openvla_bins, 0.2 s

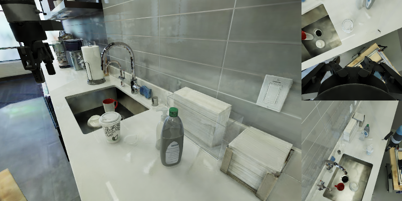R -337 -78 474, 6 89 44, 22 42 -88, 85. Camera 461, -2 -89 -45

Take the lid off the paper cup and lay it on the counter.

137 137 136 128 122 125 255
